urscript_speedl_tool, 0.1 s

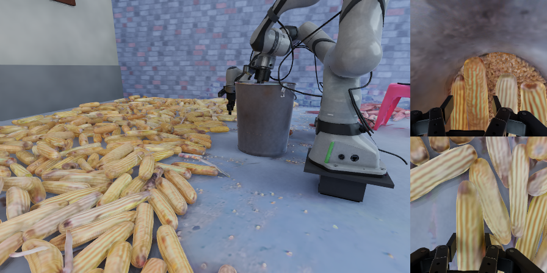R 205 346 1756, 4 97 25, 43 -24 87, 43. L 256 178 1141, -21 97 -7, 41 16 90, 62. Camera 429, 0 30 95, 100 0 0

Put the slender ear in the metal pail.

speedl(in_tool([-0.043, -0.037, -0.147, -0.03, -0.02, 0.01]), a=5) # right
rq_move(247) # right
speedl(in_tool([0.066, -0.062, -0.222, 0.04, -0.02, -0.04]), a=5) # left
rq_move(76) # left
